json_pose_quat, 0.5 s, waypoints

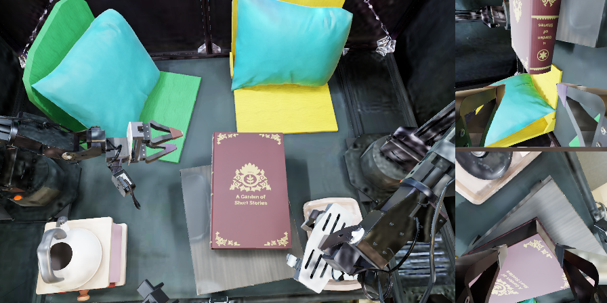R -201 -174 168, 13 19 -97, -82 57 0, 59. L 42 84 163, 13 -93 -34, -1 35 -94, 60. Camera -255 -24 793, 39 -2 -92, -5 -100 0
{"right": {"position": [-0.201, -0.174, 0.168], "rotation": [0.101, -0.462, 0.880, 0.054], "gripper": 0.059}, "left": {"position": [0.042, 0.084, 0.163], "rotation": [0.051, -0.044, 0.819, -0.570], "gripper": 0.060}}

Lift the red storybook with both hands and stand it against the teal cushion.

{"right": {"position": [-0.209, -0.173, 0.167], "rotation": [0.095, -0.463, 0.880, 0.042], "gripper": 0.060}, "left": {"position": [0.035, 0.088, 0.143], "rotation": [0.041, -0.047, 0.828, -0.557]}}
